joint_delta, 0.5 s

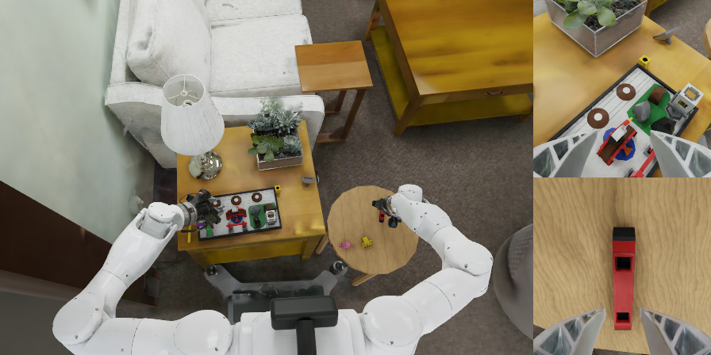R joints -27 -29 -10 -70 -65 -32 21, 458 -450 55, 26 -8 -96, 26 97 -1, 33. L joints 34 -9 -12 -105 -69 27 -21, 452 204 230, 43 -53 -74, -69 -72 12, 40. Camera 17 59 1433, 40 -2 -92, -7 -100 -1

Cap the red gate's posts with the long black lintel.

R465424488618477519435500 L500500500500500500500499
